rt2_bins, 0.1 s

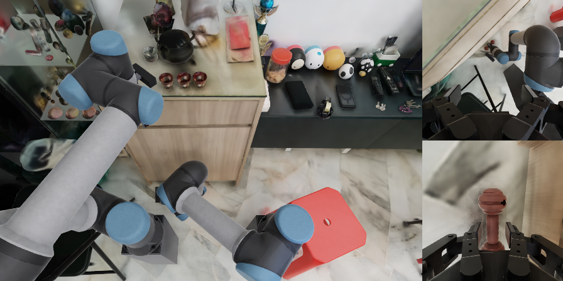R 353 246 -408, 43 7 -90, 90 3 44, 35. L 324 253 442, -3 1 -100, -67 -74 1, 85. Camera -152 18 1104, 51 -2 -86, 0 -100 2

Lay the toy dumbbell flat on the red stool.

0 128 128 128 128 128 128 254 128 128 128 128 128 128 0
